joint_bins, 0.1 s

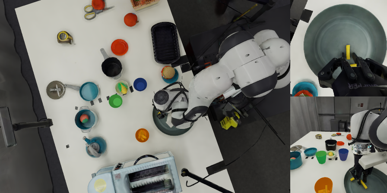R joints -2 27 8 -136 26 157 46, 450 81 21, -12 23 -97, 90 43 -1, 34. Camera 586 53 1369, -3 -8 -100, -95 32 0

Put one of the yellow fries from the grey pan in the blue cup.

128 128 128 128 128 128 128 98
